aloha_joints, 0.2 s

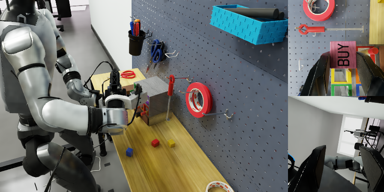R joints -29 -46 20 21 91 69 71, 225 -83 270, 15 92 35, 10 34 -93, 47. L joints -28 15 -77 15 40 50 38, 280 -25 125, 94 -34 -1, -2 -1 -100, 34. Camera 162 -711 605, 20 81 -55, 97 -24 0
[-0.491, 0.268, -1.350, 0.257, 0.702, 0.881, 0.669, 0.41, -0.515, -0.801, 0.356, 0.370, 1.588, 1.200, 1.235, 0.57]

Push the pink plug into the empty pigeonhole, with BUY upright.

[-0.497, 0.252, -1.347, 0.307, 0.704, 0.877, 0.684, 0.25, -0.515, -0.802, 0.356, 0.370, 1.588, 1.200, 1.236, 0.58]
